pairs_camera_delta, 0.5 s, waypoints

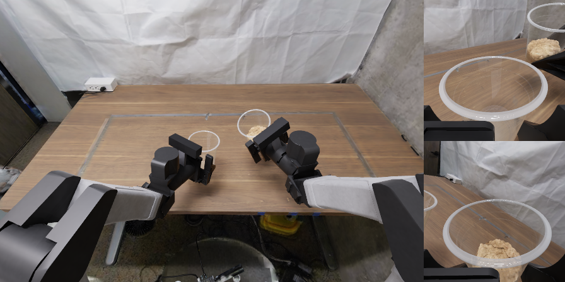R 153 -8 671, -43 -57 70, 80 -60 0, 70. L -26 75 682, 55 -40 73, 83 39 -40, 69. Camera 618, -1 -69 -73

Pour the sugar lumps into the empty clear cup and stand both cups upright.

R: position x=-15 y=-68 z=+13 rotation rx=+5.7 ry=+4.4 rz=-17.0 grip=-2 | L: position x=+0 y=-11 z=-13 rotation rx=-2.2 ry=+3.6 rz=+7.7 grip=-3
